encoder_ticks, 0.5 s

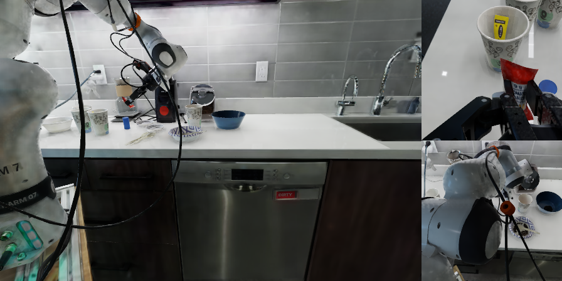R joints 58 31 -29 -96 54 85 45, 463 -356 146, 35 69 -63, 88 -48 -4, 21. Camera -554 -136 301, 78 -52 -34, -56 -83 -2
2706,2397,1720,958,2659,3016,2559,21

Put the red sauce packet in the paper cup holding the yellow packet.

2713,2369,1735,919,2686,3012,2534,0
